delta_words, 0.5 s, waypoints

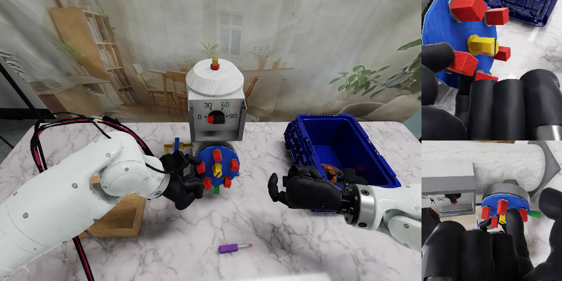R 179 446 285, -17 67 72, 95 32 -7, 28, tips -17 -138 197, -5 -169 191, -30 -138 95, -13 -136 83, 2 -128 80. L -27 464 337, 54 6 84, 38 87 -31, 15, tips -27 155 182, -18 167 177, -29 139 86, -18 136 76, 1 130 70. Camera 624, 0 73 68, 100 0 0

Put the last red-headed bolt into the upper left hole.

R right 0 open 4i500500500l500500500 L left 2 up 1 near 22 cw 1 open 17t493493504i495509505l500500500
